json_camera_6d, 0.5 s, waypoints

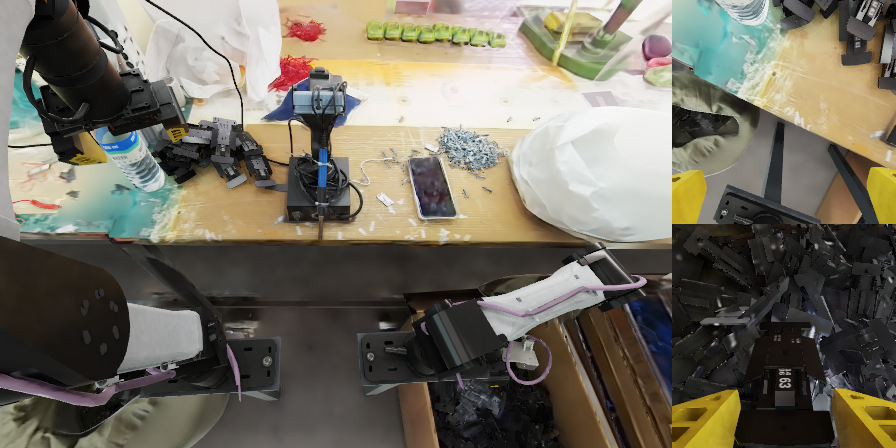R 418 383 831, 40 75 53, -17 63 -76, 48. L -262 -106 413, -15 32 94, 89 -38 27, 83. Camera 1272, 3 -52 -85
{"right": {"position": [0.418, 0.383, 0.831], "rotation": [0.899, -0.220, -0.378, -0.166, 0.628, -0.760], "gripper": 0.048}, "left": {"position": [-0.262, -0.106, 0.413], "rotation": [-0.439, -0.870, 0.225, 0.885, -0.377, 0.272], "gripper": 0.083}}

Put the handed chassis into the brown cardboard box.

{"right": {"position": [0.409, 0.393, 0.825], "rotation": [0.907, -0.220, -0.360, -0.177, 0.576, -0.798], "gripper": 0.090}, "left": {"position": [-0.262, -0.106, 0.413], "rotation": [-0.439, -0.870, 0.225, 0.885, -0.377, 0.272], "gripper": 0.084}}
